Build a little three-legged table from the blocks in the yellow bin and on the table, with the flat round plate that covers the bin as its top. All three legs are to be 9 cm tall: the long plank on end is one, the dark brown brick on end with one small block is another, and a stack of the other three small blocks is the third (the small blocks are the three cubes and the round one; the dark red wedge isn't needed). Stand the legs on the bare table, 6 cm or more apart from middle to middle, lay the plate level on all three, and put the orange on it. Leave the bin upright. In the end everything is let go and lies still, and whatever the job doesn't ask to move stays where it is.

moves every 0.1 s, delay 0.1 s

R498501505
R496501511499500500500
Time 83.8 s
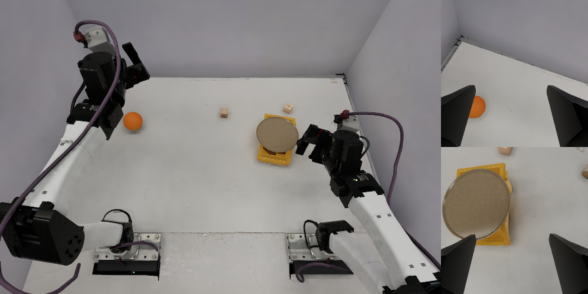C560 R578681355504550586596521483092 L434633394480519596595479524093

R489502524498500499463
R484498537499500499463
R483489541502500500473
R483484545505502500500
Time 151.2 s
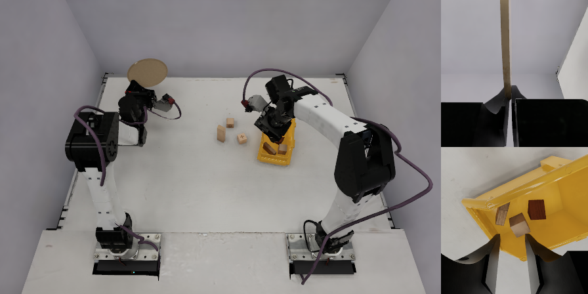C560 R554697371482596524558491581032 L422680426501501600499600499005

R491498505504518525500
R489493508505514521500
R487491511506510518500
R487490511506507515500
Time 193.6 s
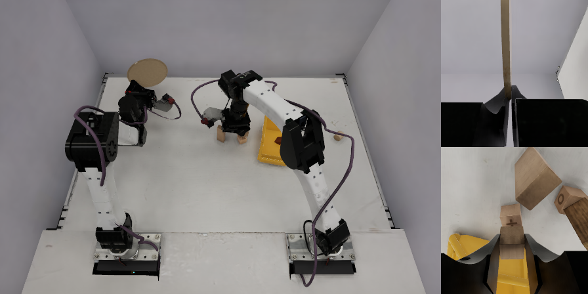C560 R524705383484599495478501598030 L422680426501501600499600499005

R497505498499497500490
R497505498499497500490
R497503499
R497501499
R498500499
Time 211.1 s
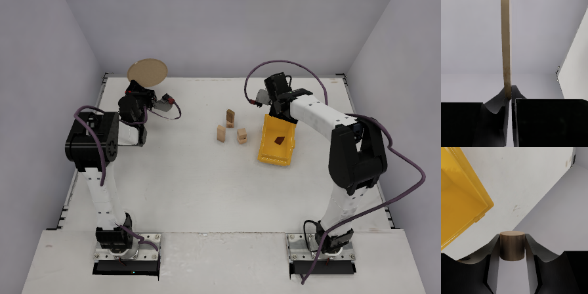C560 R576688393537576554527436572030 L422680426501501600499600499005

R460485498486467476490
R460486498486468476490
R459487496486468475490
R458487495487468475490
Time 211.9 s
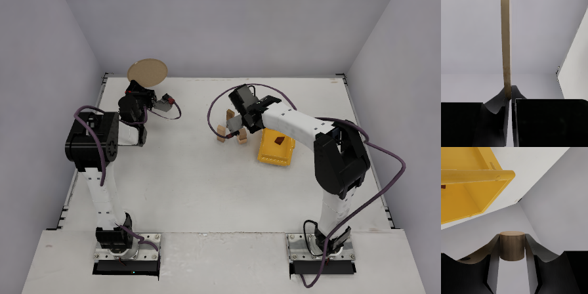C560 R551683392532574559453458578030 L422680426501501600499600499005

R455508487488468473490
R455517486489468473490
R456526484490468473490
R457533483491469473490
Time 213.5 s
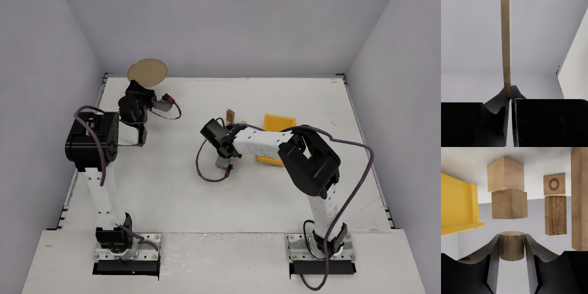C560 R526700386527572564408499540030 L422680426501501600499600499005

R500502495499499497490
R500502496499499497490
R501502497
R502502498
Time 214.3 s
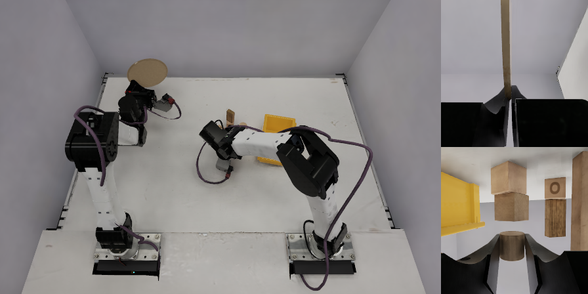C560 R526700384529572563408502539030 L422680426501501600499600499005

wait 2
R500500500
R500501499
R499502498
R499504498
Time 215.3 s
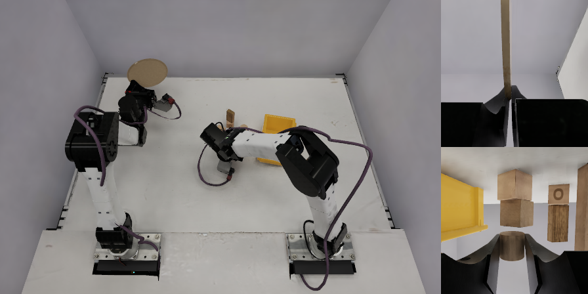C560 R527702383530572562408505539030 L422680426501501600499600499005

R496508502502501502490
R496508502502501503490
R496507502502501503490
R496509501501501503490
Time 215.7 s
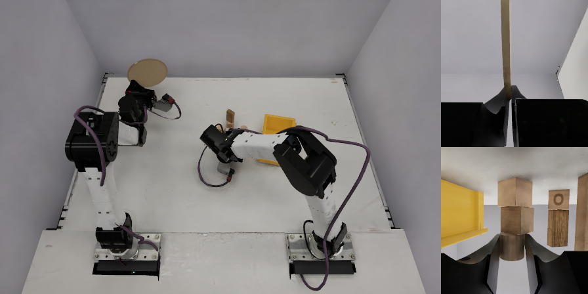C560 R527704383530571563408505539030 L422680426501501600499600499005

R497510501
R497510500
R500500500500500500490
hold
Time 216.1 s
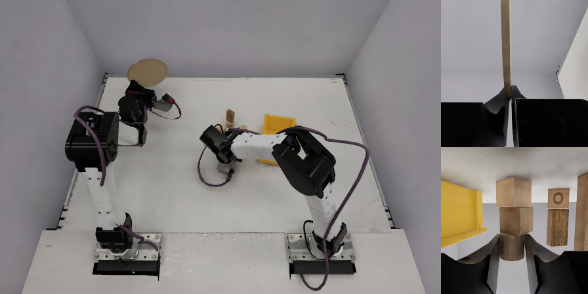C560 R526704384531570564408505539030 L422680426501501600499600499005

hold
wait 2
R500500500500500500527
R500500500500500500527
R500500500500500500523
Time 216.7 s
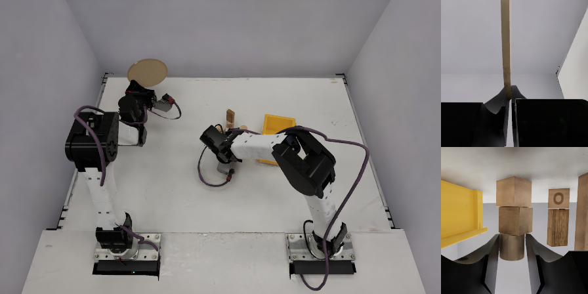C560 R527704384531570564408505539043 L422680426501501600499600499005

hold
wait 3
R499496500 L505500501499503500496
R499492500 L510500502499505500496
R500480500 L525500503499511500496
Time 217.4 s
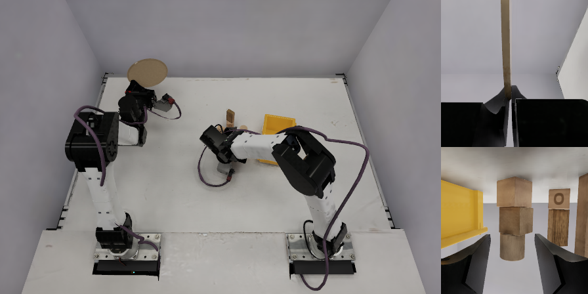C560 R527704383532570564408506539056 L422680426501501600499600499005

R499467501 L539501504499517501496
R497466502 L538500504499516501496
R498452498503499504500 L546500503498519501496
R500443493504499505500 L548501502498521501497
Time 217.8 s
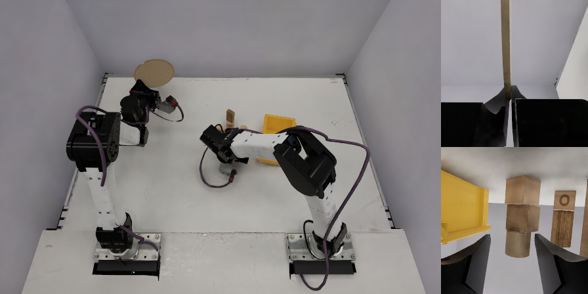C560 R528702382534571562408510539056 L429680427512501599499600499005

R501445491504499505500 L544500502498520501496
R506449483503498504500 L546498501499520501496
R511457476502497503500 L547497499499521501496
R515463471501497502500 L547495499500521502496
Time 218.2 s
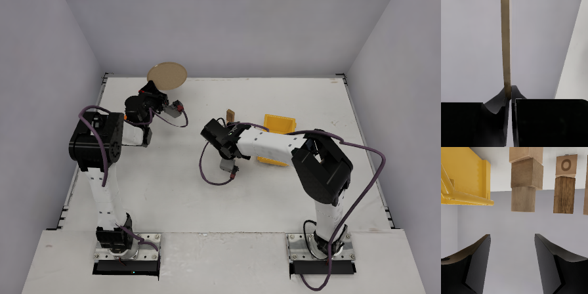C560 R529689379531570564407506537056 L440682427528504596499600496005

R518464467501496502500 L549494497500521502497
R518464467501496502500 L549494495500522501496
R519466468501496502500 L547494494500521501496
R520466469501496502500 L548494492500522501496
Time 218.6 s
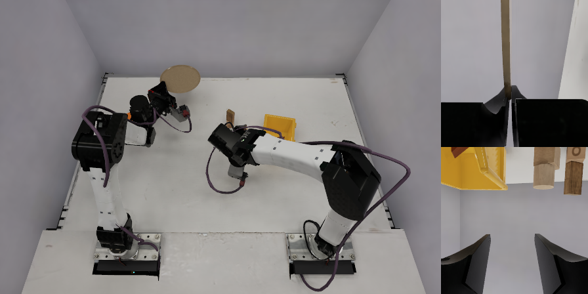C560 R535679368527570566406506533056 L453682425547505588498600496005

R522467469501496502500 L547494490500522501497
R522470470500496502500 L546494489500521501496
R523470469500496501500 L548495486500523501497
R524471469499496501500 L550495483500524501496
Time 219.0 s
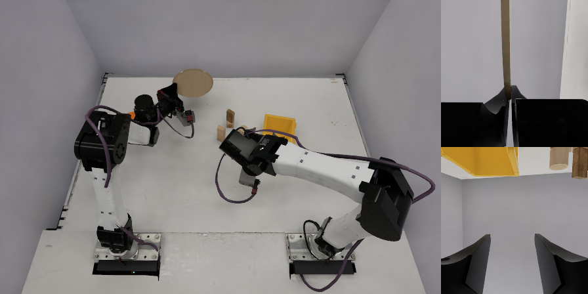C560 R540670361524570568404504529056 L463682423560505580498600495005

R521477474499497500500 L544495484500521501496
R517483480 L545496481500522501496
R513489485499499500500 L547496478500524501497
R509494489 L540496481500521500496
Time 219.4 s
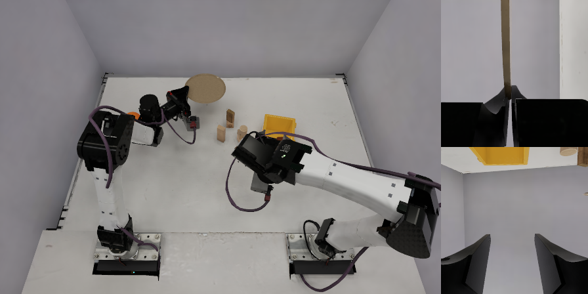C560 R546662353522570569403505525056 L477682418575505565497600496005

R506495492 L541497477499522500496
R504495495 L542498473499523500496
R502496497 L536500477498520501496
R502497498 L538500473498522501496
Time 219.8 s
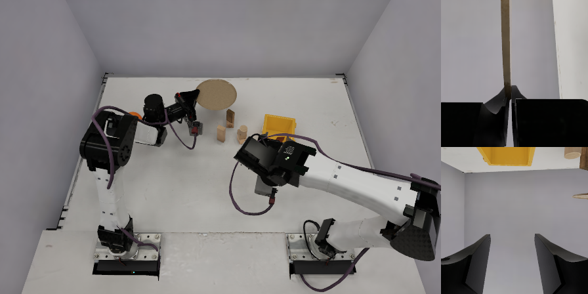C560 R547662352522570568403507525056 L487681411586504550497600497005

R501496498 L539500470498524500496
R501497499 L532500474498521500496
R501498499 L531504472498521500497
L530509472498520501496
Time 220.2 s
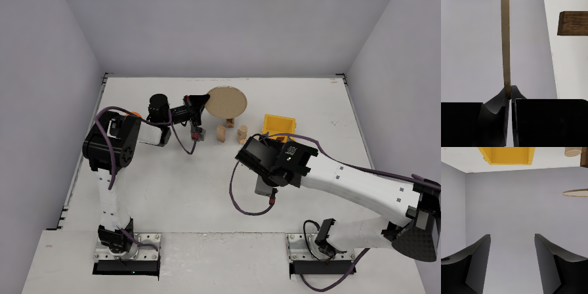C560 R547661351521570568403505525056 L495680406593503536497600498005

L523520477497516501496
L518528483497512501497
L512531490496508501496
L507532494496505501496
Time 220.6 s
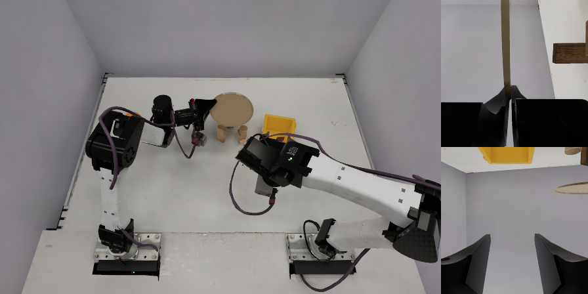C560 R547661351521570569403504526056 L500682400597503524498600499005

L506526496498504501496
L506521496499504501496
L505520496499504501496
L505520496498503501496
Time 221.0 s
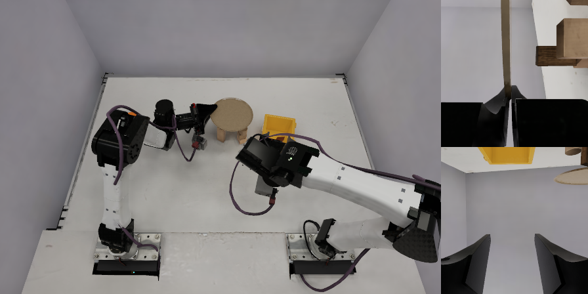C560 R548661351521570568403504526056 L501687400597503523497600498005

L505517497498503501496
L505518497498503501496
L505519497498503501496
L505519497497503501497
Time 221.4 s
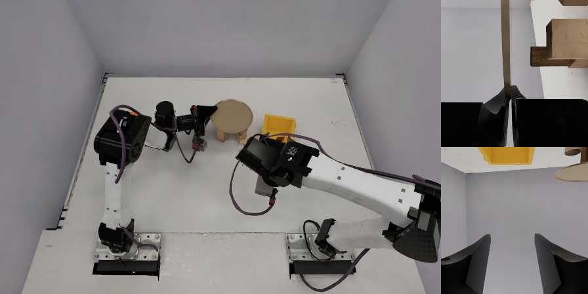C560 R547661351521570568403504526056 L501689400597503523497600498005

L505517497497503501496
L505514497497503501496
L505511497498503501496
L505512497498503501496
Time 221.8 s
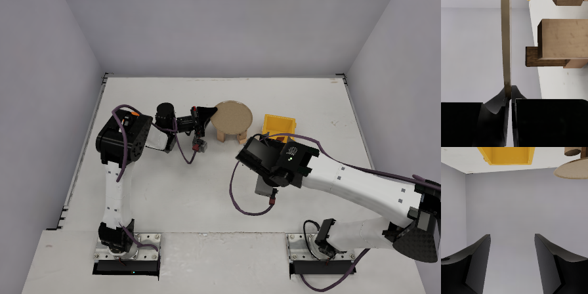C560 R547661351521570568403504526056 L501691400597503523497600498005

L505512497497503501496
L505513497497503501496
L504512497497503501496
L503509496497502501496
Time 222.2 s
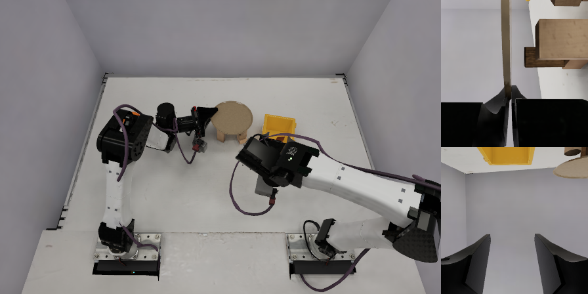C560 R547661351521570568403504526056 L501692400598503522497600498005

L502505497
L501502499
L500502499
hold
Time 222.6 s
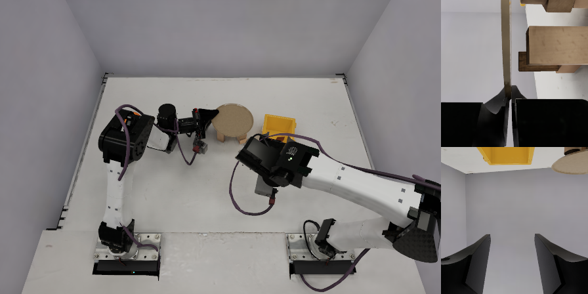C560 R547661351521570568403504526056 L502694399598504520496600497005

hold
hold
hold
hold
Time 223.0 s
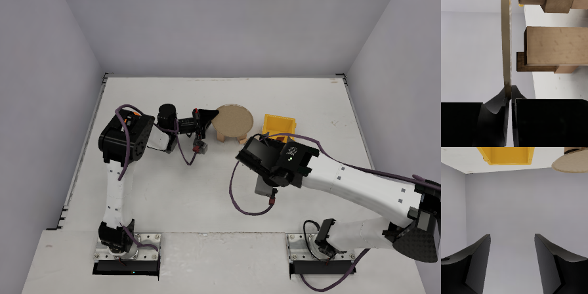C560 R547661351521570568403504526056 L502695399598505520496600496005

L500500500
L500500500
L500503500
L500505500
L500507500
L500509500
L500510500
L500508500
L500505501
L500504501
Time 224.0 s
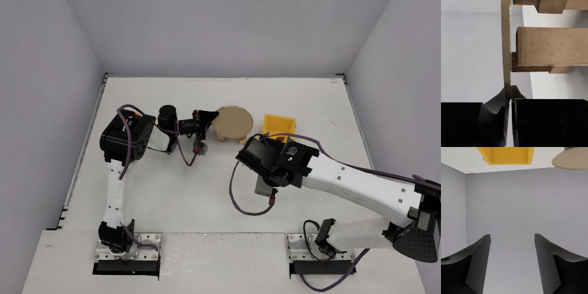C560 R547661351521570568403504526056 L502696399598505520496600495005

L500504501
L500504501
L500504501
L500503501
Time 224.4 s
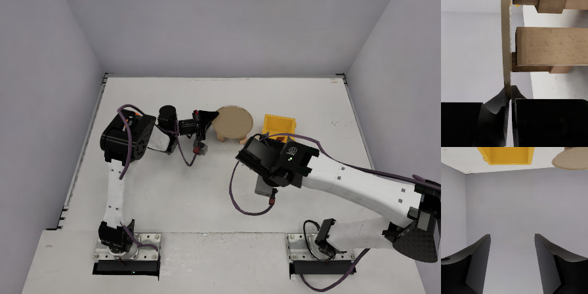C560 R547661351521570568403504526056 L502696399598504520496600496005

L500503501
L500503500
L500503500
L499503500
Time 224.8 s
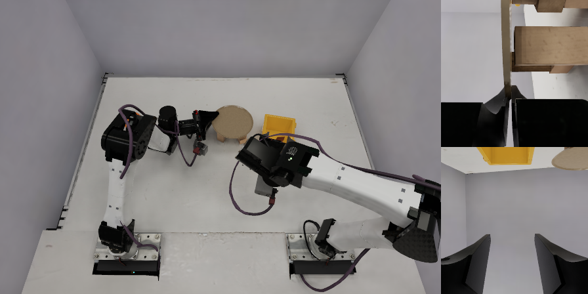C560 R547661351521570568403504526056 L502697399598504520497600497005

L499503500
L500503500
L500502500
L499502500
L499502500
L500502500
L500502500
L500502500
L499502500
L500502500
L500502500
L500502500
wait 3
L500502500499500500540
L500502500499500500540
L500501500500500500540
L500496500502500499515
L500494501503500499511
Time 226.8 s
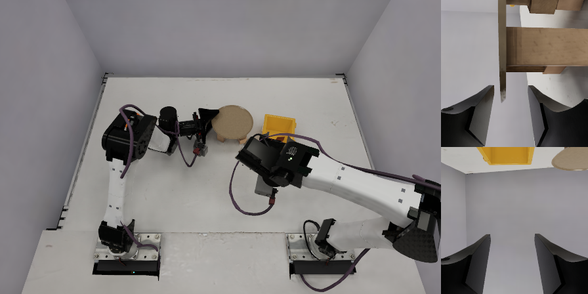C560 R547661351521570568403504526056 L502699399598505520496600494049

L500494501503500499505
L500494501503500499500
L500494501
L500495501
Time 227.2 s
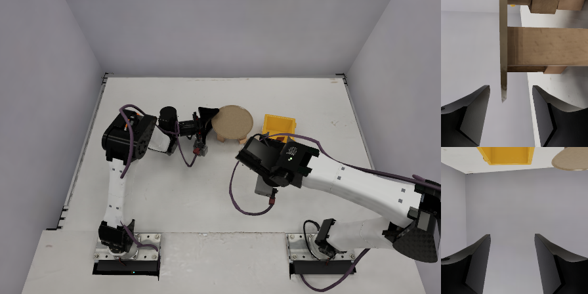C560 R547661351521570568403504526056 L502698399598505520496600495056

L497496502
L493497503
L486498507
L480498509
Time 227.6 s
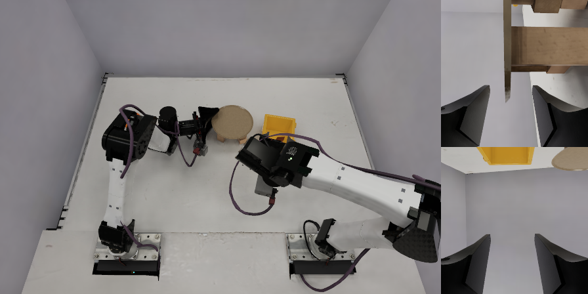C560 R547661351521570568403504526056 L502697399598504520496600496056

L471498513
L467499514
L469500513494498500500
L472499512490497500500
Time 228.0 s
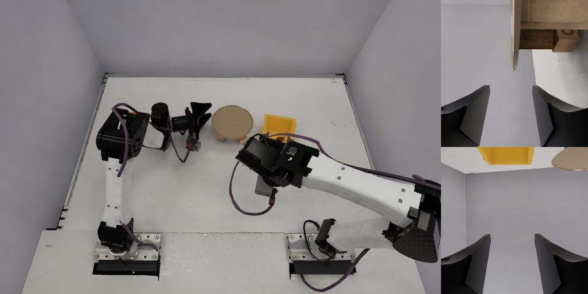C560 R547661351521570568403504526056 L492695404597503523498600498056

L476499513483493500536
L476495515478489499536
L474490518475485498526
L470484521474482497500
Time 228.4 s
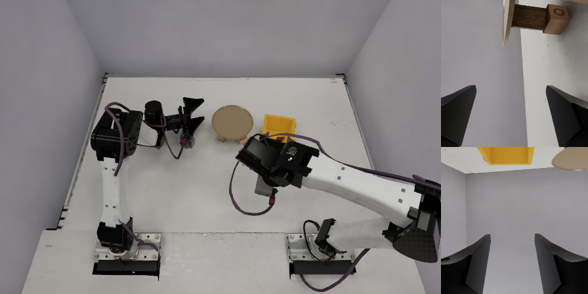C560 R547661351521570568403504526056 L487699407596507527498598482092

L467485521473479497500
L465490520471478496500
L464494517470477496500
L464494515470477495500
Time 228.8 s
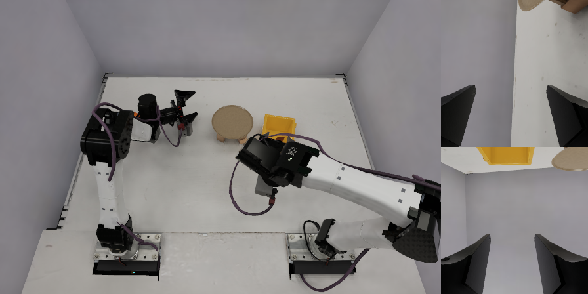C560 R547661351521570568403504526056 L479696413590512542506592460092

L463493513471477495500
L462491512473476494500
L461490510474476494500
L461489508475475494500
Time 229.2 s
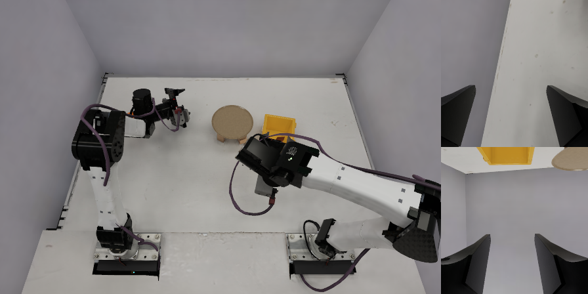C560 R547661351521570568403504526056 L468697416579523557522575438092

L461489506475475493500
L460488504476475493500
L460487502477474493500
L460488500478474493500
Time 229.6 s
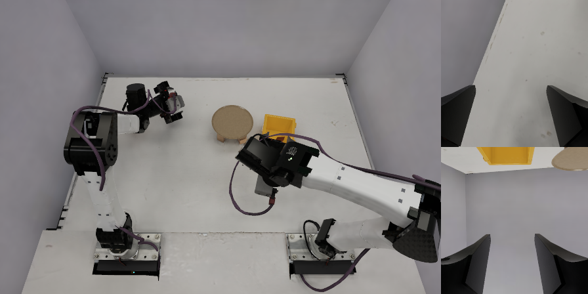C560 R547661351521570568403504526056 L458697418567534566541557429092

L461487497479473493500
L461487496479473492500
L461486494480473492500
L460485493481473492500
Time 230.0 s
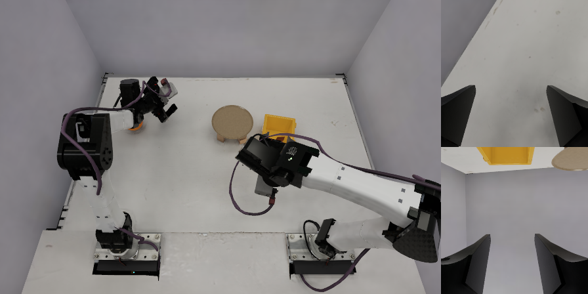C560 R547661351521570568403504526056 L449698417552545572562539431092

L460485490482472493500
L461485489483472493500
L462485487484471493500
L463484487485471493500
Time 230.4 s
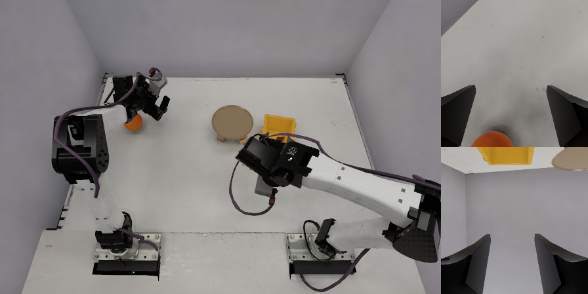C560 R547661351521570568403504526056 L440698416539555574578524442092

L462484485486471494500
L462483485487471494500
L462483483487470495500
L462483482488469495500
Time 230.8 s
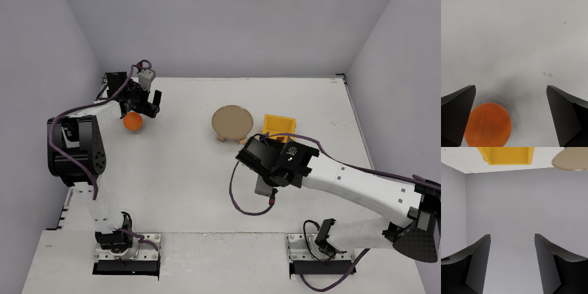C560 R547661351521570568403504526056 L430698412521566572593510465092

L462484480488468495500
L462485478489467496500
L463485479491469496500
L466485479492471497500
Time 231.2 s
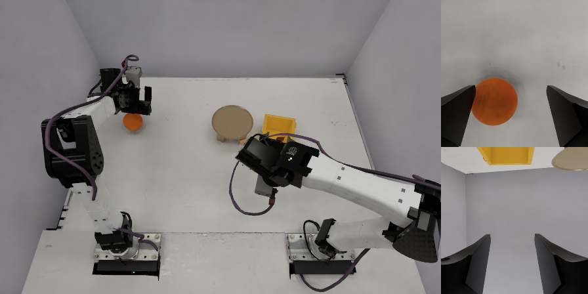C560 R547661351521570568403504526056 L422698408506574567599502488092

L474484484495478499500
L481483489498484500500
L487482493500490501500
L489482495501493501500
